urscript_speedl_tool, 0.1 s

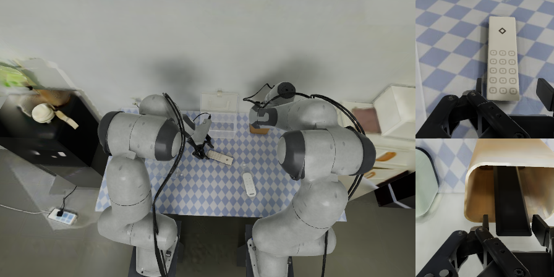R 309 974 715, 2 91 42, -100 0 6, 57. L 19 1101 517, 60 77 -23, -34 -1 -94, 69. Camera 1136, 1 88 48, 100 -1 0

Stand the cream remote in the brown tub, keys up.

speedl(in_tool([-0.008, -0.020, -0.072, 0.00, 0.00, 0.00]), a=5) # right
rq_move(90) # right
speedl(in_tool([-0.003, 0.001, 0.009, 0.00, 0.00, 0.00]), a=5) # left
rq_move(53) # left
